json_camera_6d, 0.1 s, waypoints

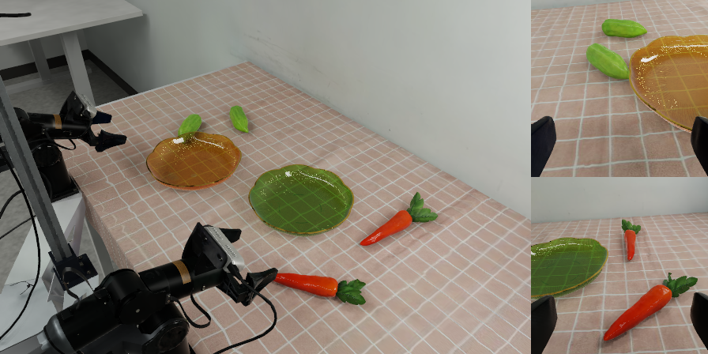R -24 135 761, 77 -15 62, 59 53 -61, 101. L -394 -123 1137, 74 0 67, 55 57 -61, 101. Camera 723, 0 -79 -62
{"right": {"position": [-0.024, 0.135, 0.761], "rotation": [0.236, -0.837, -0.494, 0.589, 0.528, -0.612], "gripper": 0.101}, "left": {"position": [-0.394, -0.123, 1.137], "rotation": [0.379, -0.822, -0.426, 0.550, 0.570, -0.611], "gripper": 0.101}}

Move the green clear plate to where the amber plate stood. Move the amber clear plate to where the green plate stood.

{"right": {"position": [-0.021, 0.134, 0.764], "rotation": [0.323, -0.836, -0.443, 0.584, 0.544, -0.602], "gripper": 0.101}, "left": {"position": [-0.389, -0.118, 1.133], "rotation": [0.483, -0.781, -0.396, 0.490, 0.616, -0.616], "gripper": 0.100}}
